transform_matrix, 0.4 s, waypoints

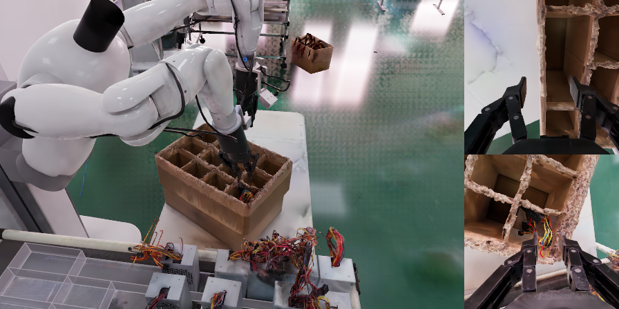R 450 -12 334, 18 24 -95, 98 -12 16, 28. L 413 237 331, 1 -2 -100, -45 -89 1, 57. Camera 541 -732 1029, -14 75 -64, 98 18 0
right matrix: 0.078 0.980 0.184 0.450 0.963 -0.122 0.241 -0.012 0.259 0.159 -0.953 0.334; gripper: 0.028
left matrix: 0.894 -0.449 0.010 0.413 -0.448 -0.894 -0.017 0.237 0.016 0.011 -1.000 0.331; gripper: 0.057

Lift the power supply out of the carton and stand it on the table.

right matrix: 0.096 0.980 0.172 0.458 0.962 -0.135 0.237 0.000 0.255 0.143 -0.956 0.262; gripper: 0.026
left matrix: 0.891 -0.453 -0.003 0.416 -0.453 -0.891 0.003 0.240 -0.004 -0.002 -1.000 0.245; gripper: 0.056
